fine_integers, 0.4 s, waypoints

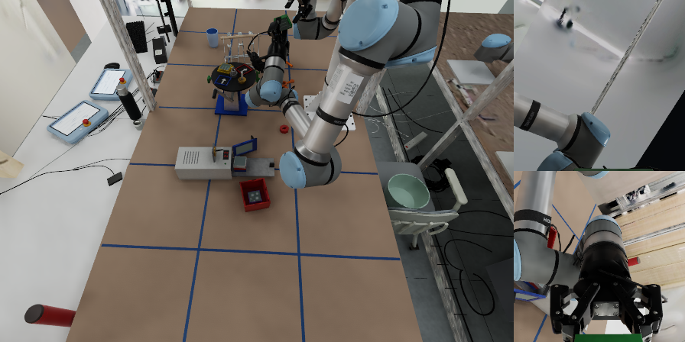R 267 25 536, 51 71 -49, 51 21 84, 72. L 303 53 507, -12 -94 31, 50 21 84, 56. Camera 377 1107 1048, 1 -55 -83, -100 -3 1
26735,2547,53574,11447,23064,14894,7190,30317,5329,50704,12523,2271,-5320,5609

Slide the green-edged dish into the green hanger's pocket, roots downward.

27527,4348,52723,11664,22864,14691,7219,30313,5330,50710,12531,2274,-5310,1634
